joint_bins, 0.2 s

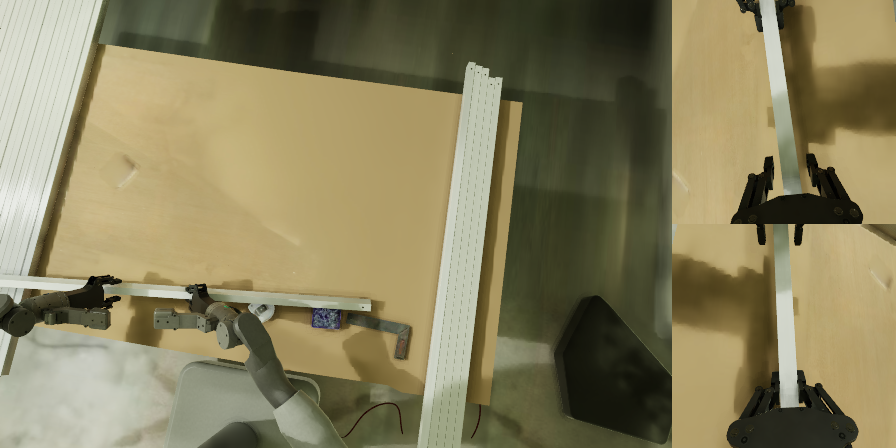R joints 25 14 -50 -86 -26 20 46, 412 115 52, 26 66 -70, 90 9 42, 18. L joints -15 78 46 -101 -9 -2 -34, 389 293 62, 38 -47 -80, -91 -3 -42, 38. Camera 360 -260 1466, 20 4 -98, 18 -98 0

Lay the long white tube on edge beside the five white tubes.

129 129 128 125 128 131 130 0 131 150 126 114 113 126 132 229
